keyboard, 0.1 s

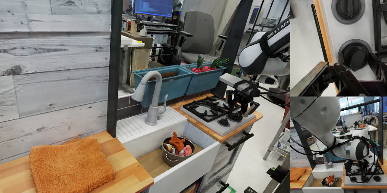R 439 379 686, 1 100 0, -47 0 88, 48. Camera 519, 6 44 89, 99 -13 0

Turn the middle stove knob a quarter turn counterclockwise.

> q11 x40
